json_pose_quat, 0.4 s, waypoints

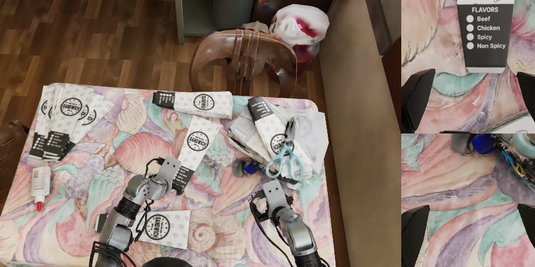R 332 -220 108, 56 25 -79, 40 -92 -1, 81. L 376 76 50, 39 -15 -91, -37 -93 0, 80. Camera 71 -39 1061, 44 3 -90, 8 -100 1
{"right": {"position": [0.332, -0.220, 0.108], "rotation": [0.069, -0.926, -0.191, -0.319], "gripper": 0.081}, "left": {"position": [0.376, 0.076, 0.050], "rotation": [0.040, 0.959, -0.184, 0.212], "gripper": 0.080}}

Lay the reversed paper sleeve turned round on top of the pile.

{"right": {"position": [0.332, -0.221, 0.108], "rotation": [0.069, -0.926, -0.190, -0.320]}, "left": {"position": [0.380, 0.060, 0.034], "rotation": [0.033, 0.968, -0.159, 0.191], "gripper": 0.081}}
